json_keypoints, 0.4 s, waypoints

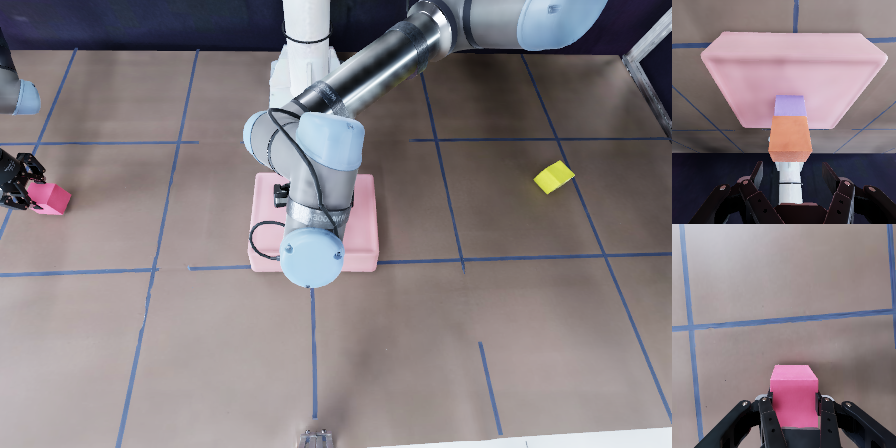R 407 -689 47, 0 -1 -100, -100 9 0, 55. L 505 5 238, -74 3 -67, -3 -100 0, 88. Camera 857 1 807, -41 7 -91, 6 100 5
{"right": {"points": [407.3, -687.9, 167.2, 444.5, -692.1, 47.2, 370.1, -685.3, 47.2]}, "left": {"points": [594.0, 2.1, 317.7, 502.9, -48.4, 237.4, 506.4, 59.1, 237.8]}}

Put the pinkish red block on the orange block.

{"right": {"points": [405.9, -689.3, 180.1, 422.9, -691.5, 60.1, 388.6, -688.5, 60.1]}, "left": {"points": [594.8, 5.1, 349.4, 504.6, -45.9, 268.5, 507.6, 61.4, 268.8]}}
